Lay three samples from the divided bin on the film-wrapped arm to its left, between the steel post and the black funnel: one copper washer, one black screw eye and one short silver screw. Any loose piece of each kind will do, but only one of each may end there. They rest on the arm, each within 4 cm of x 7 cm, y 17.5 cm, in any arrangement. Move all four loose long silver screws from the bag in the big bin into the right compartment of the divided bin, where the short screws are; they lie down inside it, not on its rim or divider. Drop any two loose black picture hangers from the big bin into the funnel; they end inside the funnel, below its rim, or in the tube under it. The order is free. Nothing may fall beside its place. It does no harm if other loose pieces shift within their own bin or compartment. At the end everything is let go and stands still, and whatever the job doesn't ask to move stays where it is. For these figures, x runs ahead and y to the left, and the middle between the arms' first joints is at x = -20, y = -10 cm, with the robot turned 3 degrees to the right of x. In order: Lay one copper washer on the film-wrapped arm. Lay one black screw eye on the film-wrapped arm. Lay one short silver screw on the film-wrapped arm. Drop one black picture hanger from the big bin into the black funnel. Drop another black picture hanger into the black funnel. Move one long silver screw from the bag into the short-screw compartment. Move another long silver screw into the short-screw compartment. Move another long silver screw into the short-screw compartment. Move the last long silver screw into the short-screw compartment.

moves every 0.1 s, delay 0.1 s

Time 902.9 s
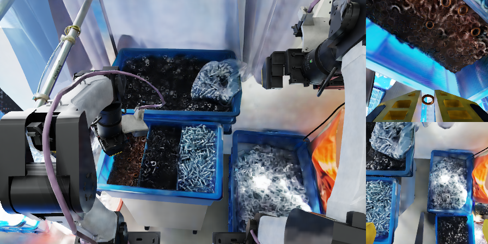C557 R555600341502587549600498500094 L448660332480598492544501410012

L489492502493529503500
L488494502493530503500
L487497503493529503500
L485501502493529504500
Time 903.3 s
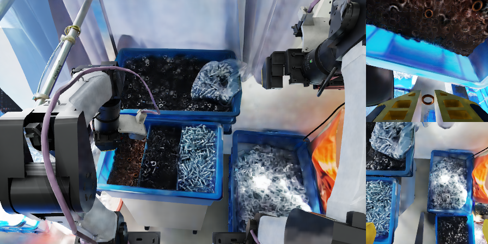C557 R555600341502587549600498500094 L446658333476597493520498402012

L484503503494530504500
L477513504495522505500
L470523502496514506500
L470527500497508506500
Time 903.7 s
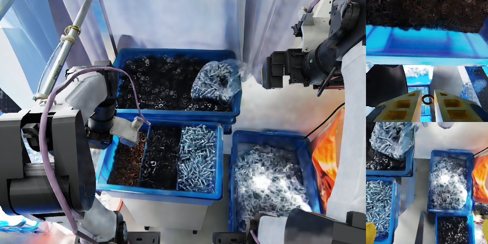C557 R555600341502587549600498500094 L439659334470595495499495400012

L473535499497505505500
L475539500498504503500
L481536500499503502500
L487536501500503497500
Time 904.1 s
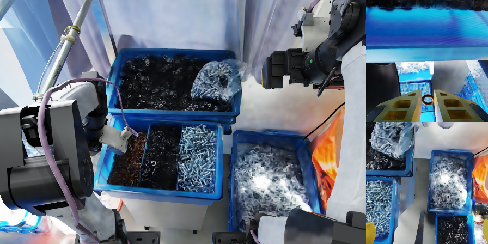C557 R555600341502587549600498500094 L429669333466594493497492400012

L494534503501503494500
L498533502501502492500
L503532501500502491500
L506529500500502491500
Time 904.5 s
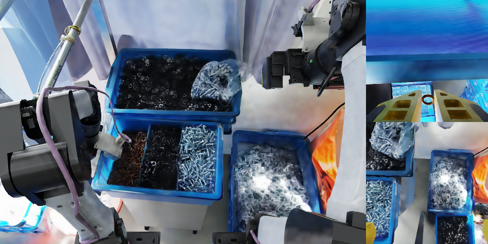C557 R555600341502587549600498500094 L426676334468595494496493400012

L507526499500502491500
L507523497500501492500
L507518496499501493500
L508517496499501494500
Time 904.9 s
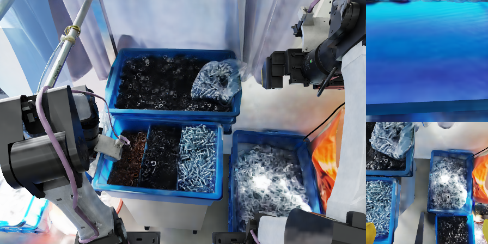C557 R555600341502587549600498500094 L426681335473596496495495400012

L508518495498501494500
L508520494498500494500
L508521493498500494500
L508517493498500495500
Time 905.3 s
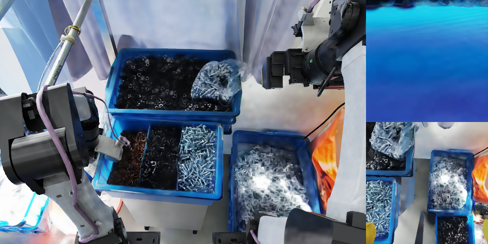C557 R555600341502587549600498500094 L426683335475597496495495400012

L508514493498500496500
L507511494498500496500
L507511493498500496500
L508511492497500496500
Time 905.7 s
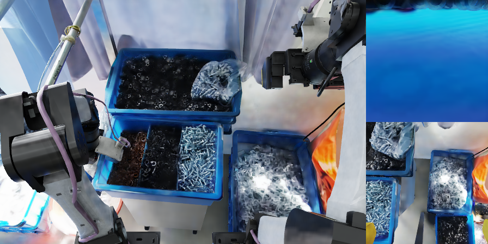C557 R555600341502587549600498500094 L426684335475597497495496400012

L508511492497500496500
L507509493497500496500
L504506495
L502502499
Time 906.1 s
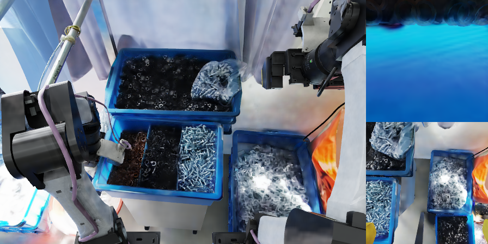C557 R555600341502587549600498500094 L428686333478597495495493400012

hold
hold
hold
L500500499500500501514
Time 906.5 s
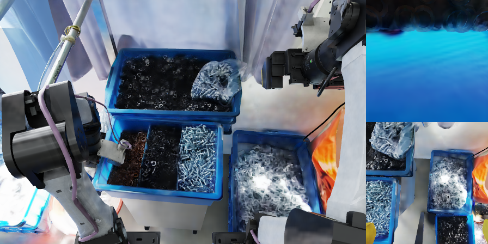C557 R555600341502587549600498500094 L428686333479598495494493400014

L499500499500500501506
hold
hold
hold
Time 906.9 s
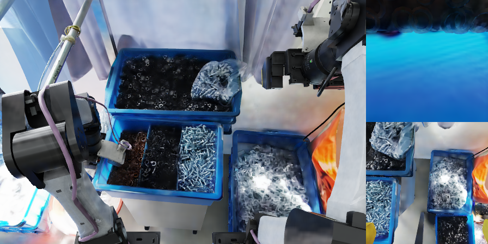C557 R555600341502587549600498500094 L429687333479598494494493400018

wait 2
L499495500
L499491500500500502500
L499481501500500504500
L498471501500500507500
L500456503501500512500
L502445505501500515500
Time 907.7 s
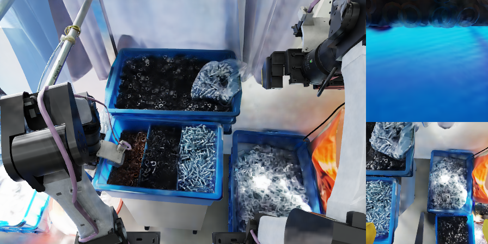C557 R555600341502587549600498500094 L428682332474596493495492401018

L516440504501500510500
L527439500500498504500
L535449494499496499500
L539459490498494496500
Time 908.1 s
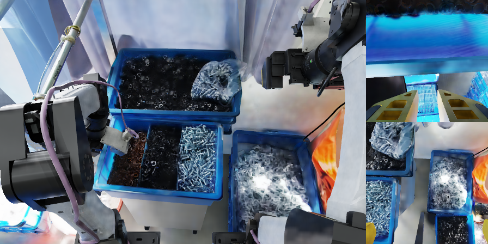C557 R555600341502587549600498500094 L437664336467595497492495400018

L536470486498493495500
L532479486500486494500
L529484488503480493500
L530487490505475493500
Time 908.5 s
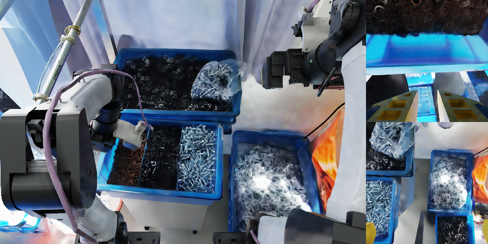C557 R555600341502587549600498500094 L445660333471596493500493400018

L533489491506472492500
L536490491507471492500
L537491491508470492500
L538492491508470492500
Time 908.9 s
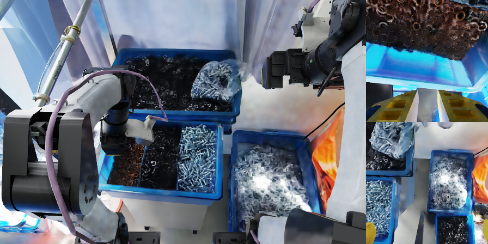C557 R555600341502587549600498500094 L454659331478597492524497403018

L538493490507469492500
L538496487506469491500
L537497486505469491500
L537497486506469491500
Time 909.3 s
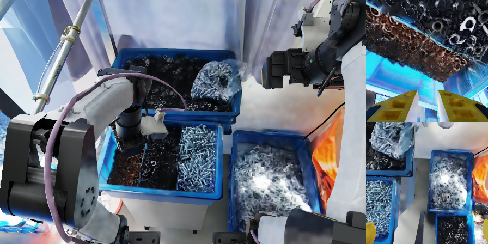C557 R555600341502587549600498500094 L465659328486599493548501412018

L537496489506470492500
L528496493505476493500
L524496496506476493500
L522497497507474493500
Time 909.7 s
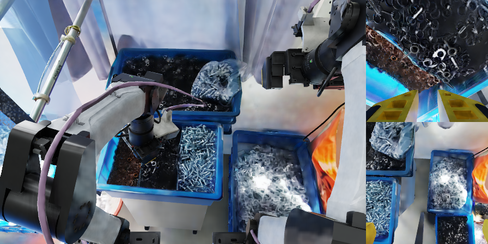C557 R555600341502587549600498500094 L473659325492600494567501426018

L517497498506480494500
L516500500505486494500
L513503502504491496500
L513505501503494496500
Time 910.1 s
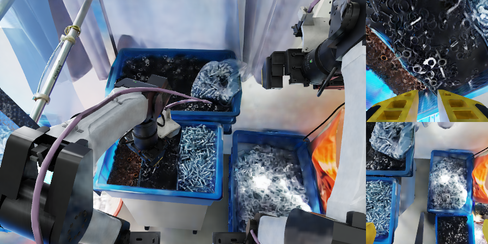C557 R555600341502587549600498500094 L477660324496600497578501438018

L513505501503496497500
L511505502503496497500
L511505502503497497500
L511506502503497497500
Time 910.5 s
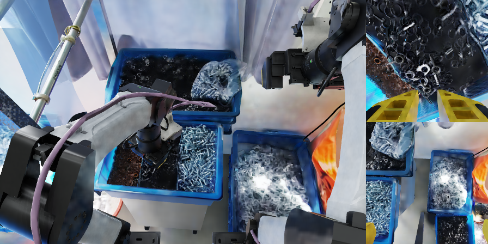C557 R555600341502587549600498500094 L479662323497600498580501440018

L510505501502498497500
L509502502502498498500
L507500502
L506499502
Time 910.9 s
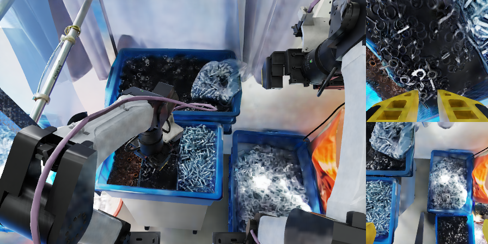C557 R555600341502587549600498500094 L480664323498600498581501441018

L505499502
L505499502
L504500501
L503499501
